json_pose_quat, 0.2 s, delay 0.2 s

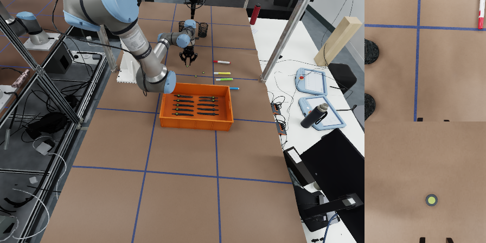R 394 49 67, 0 0 -100, 100 1 0, 31. L 406 352 276, 0 -1 -100, -1 -100 1, 30. Camera 394 -1140 1009, -1 56 -83, 100 6 3
{"right": {"position": [0.394, 0.049, 0.067], "rotation": [0.002, 0.704, 0.711, -0.001], "gripper": 0.031}, "left": {"position": [0.406, 0.352, 0.276], "rotation": [0.003, 1.000, -0.005, 0.000], "gripper": 0.030}}

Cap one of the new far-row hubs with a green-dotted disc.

{"right": {"position": [0.394, 0.060, 0.062], "rotation": [0.001, 0.704, 0.710, 0.000], "gripper": 0.030}}
